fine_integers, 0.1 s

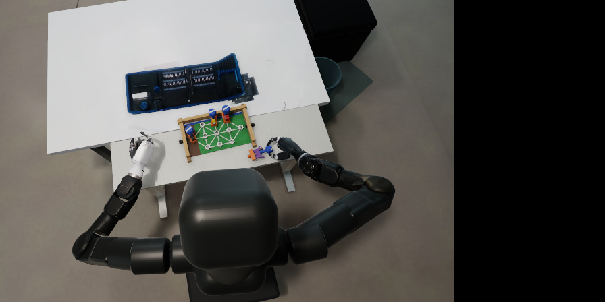R 380 -205 47, 3 81 -58, 99 8 15, 33, tips -33 84 168, -36 140 179, -33 94 115, -52 95 113, -70 99 108. L 440 329 154, 88 43 -19, 47 -87 17, 35, tips 3 88 165, 5 145 178, 14 99 112, 32 102 111, 50 107 111. Camera 25 -5 1151, 31 -2 -95, -8 -100 -1
37987,-20534,4665,-15468,-18094,-9521,3260,-3332,8444,16808,-3619,13958,17889,-3314,9360,11516,-5197,9489,11280,-7020,9856,10843,44045,32902,15351,-21799,-7152,-18736,3478,324,8802,16451,531,14465,17754,1356,9928,11153,3207,10232,11083,4953,10709,11051

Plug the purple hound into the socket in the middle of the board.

39471,-17734,7528,-14086,-20769,-9513,0,-3333,8429,16810,-3619,13961,17889,-3314,9360,11516,-5197,9489,11279,-7017,9857,10837,44034,32915,15336,-21792,-7178,-18759,4120,328,8875,16431,532,14430,17747,1356,9928,11152,3207,10232,11083,4953,10709,11051
